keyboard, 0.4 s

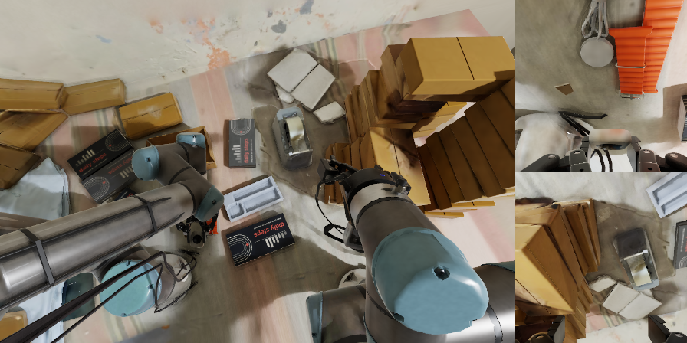R 189 430 188, 17 71 69, -97 -1 24, 87. L -209 701 61, -4 61 -79, 100 7 0, 42. Camera 761, -3 93 37, 100 3 0

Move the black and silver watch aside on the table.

R> x1 L> f1 i1 q23 j30 x40
